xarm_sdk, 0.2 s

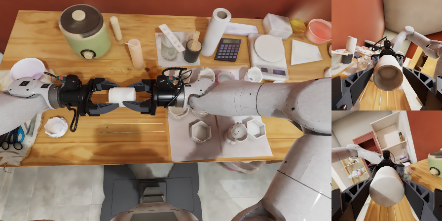R 381 84 200, 0 100 0, 94 0 -34, 59. L 381 117 204, 0 -100 0, -94 0 33, 81. Camera 146 1 721, 34 -7 -94, -3 -100 7
right.set_servo_cartesian([380.6, 83.9, 199.7, -90.5, -69.9, 0.3])
right.set_gripper_position(562)
left.set_servo_cartesian([380.9, 117.2, 203.7, 89.9, -70.5, 0.2])
left.set_gripper_position(766)

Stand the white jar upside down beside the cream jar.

right.set_gripper_position(364)
left.set_servo_cartesian([380.3, 117.9, 201.3, 90.0, -70.4, 0.2])
left.set_gripper_position(786)
